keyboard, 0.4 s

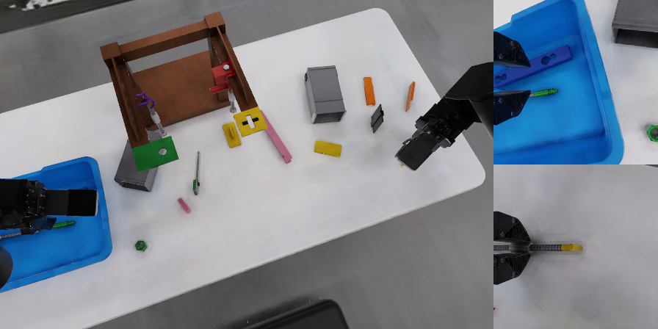R 441 799 357, 22 96 14, -69 5 72, 13. L -408 711 164, -21 97 15, 2 16 -99, 27. Camera 817, 0 94 35, 100 0 0

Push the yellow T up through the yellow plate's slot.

R> x13 L> a23 f6 s10 k3 q4 l6
